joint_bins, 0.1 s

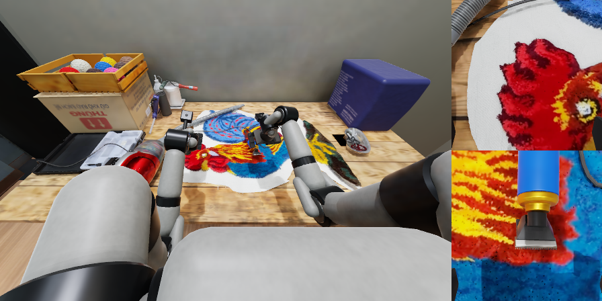R joints -14 1 -9 -102 26 89 19, 586 -102 142, 41 10 -91, 22 -97 0, 89. L joints 7 11 -2 -136 -5 77 -2, 564 230 189, 76 13 -64, 0 -98 -19, 89. Torso joints 630. Base. Camera 66 59 627, 70 0 -71, 0 -100 0

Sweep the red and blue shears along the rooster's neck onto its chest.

128 128 128 128 128 128 128 252 128 128 128 128 128 128 128 253 128 132 129 128
